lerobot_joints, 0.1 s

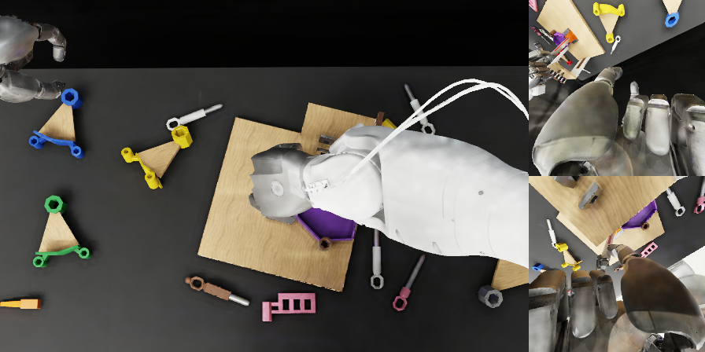R joints 122 -11 -54 91 -113 -20 12, 418 7 171, 27 -5 -96, -14 -99 1, 14, tips -45 -83 193, -43 -104 193, -26 -77 96, -8 -80 90, 10 -86 79. L joints 111 -60 -26 73 -80 14 8, 565 331 251, 3 -26 -96, 99 12 0, 30, tips -48 76 194, -46 114 194, -25 79 99, -6 81 93, 14 87 84. Camera 260 33 1030, 20 0 -98, 2 -100 0
{"right_j1.pos": 122.2, "right_j2.pos": -10.6, "right_j3.pos": -54.2, "right_j4.pos": 90.8, "right_j5.pos": -112.7, "right_j6.pos": -20.3, "right_j7.pos": 11.9, "right_grip.pos": 15, "right_thumb_x.pos": -45.5, "right_thumb_y.pos": -82.9, "right_thumb_z.pos": 192.9, "right_index_x.pos": -42.6, "right_index_y.pos": -104.0, "right_index_z.pos": 193.1, "right_middle_x.pos": -26.4, "right_middle_y.pos": -77.1, "right_middle_z.pos": 95.7, "right_ring_x.pos": -8.3, "right_ring_y.pos": -80.1, "right_ring_z.pos": 90.2, "right_little_x.pos": 9.9, "right_little_y.pos": -86.3, "right_little_z.pos": 79.1, "left_j1.pos": 110.8, "left_j2.pos": -60.2, "left_j3.pos": -25.7, "left_j4.pos": 73.2, "left_j5.pos": -80.3, "left_j6.pos": 14.2, "left_j7.pos": 7.6, "left_grip.pos": 31, "left_thumb_x.pos": -47.8, "left_thumb_y.pos": 76.0, "left_thumb_z.pos": 193.9, "left_index_x.pos": -45.9, "left_index_y.pos": 113.8, "left_index_z.pos": 194.2, "left_middle_x.pos": -24.8, "left_middle_y.pos": 79.4, "left_middle_z.pos": 98.6, "left_ring_x.pos": -5.6, "left_ring_y.pos": 81.1, "left_ring_z.pos": 93.1, "left_little_x.pos": 13.8, "left_little_y.pos": 86.8, "left_little_z.pos": 83.6}

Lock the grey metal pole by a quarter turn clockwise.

{"right_j1.pos": 122.5, "right_j2.pos": -11.1, "right_j3.pos": -53.3, "right_j4.pos": 93.9, "right_j5.pos": -107.9, "right_j6.pos": -14.2, "right_j7.pos": 5.6, "right_grip.pos": 0, "right_thumb_x.pos": -45.4, "right_thumb_y.pos": -83.1, "right_thumb_z.pos": 192.8, "right_index_x.pos": -42.4, "right_index_y.pos": -103.5, "right_index_z.pos": 192.9, "right_middle_x.pos": -26.4, "right_middle_y.pos": -77.1, "right_middle_z.pos": 95.7, "right_ring_x.pos": -8.3, "right_ring_y.pos": -80.1, "right_ring_z.pos": 90.2, "right_little_x.pos": 9.9, "right_little_y.pos": -86.3, "right_little_z.pos": 79.0, "left_j1.pos": 110.8, "left_j2.pos": -60.2, "left_j3.pos": -25.7, "left_j4.pos": 73.2, "left_j5.pos": -80.3, "left_j6.pos": 14.2, "left_j7.pos": 7.6, "left_grip.pos": 33, "left_thumb_x.pos": -47.7, "left_thumb_y.pos": 76.3, "left_thumb_z.pos": 193.9, "left_index_x.pos": -45.7, "left_index_y.pos": 113.3, "left_index_z.pos": 194.0, "left_middle_x.pos": -24.8, "left_middle_y.pos": 79.4, "left_middle_z.pos": 98.6, "left_ring_x.pos": -5.6, "left_ring_y.pos": 81.1, "left_ring_z.pos": 93.1, "left_little_x.pos": 13.8, "left_little_y.pos": 86.8, "left_little_z.pos": 83.6}
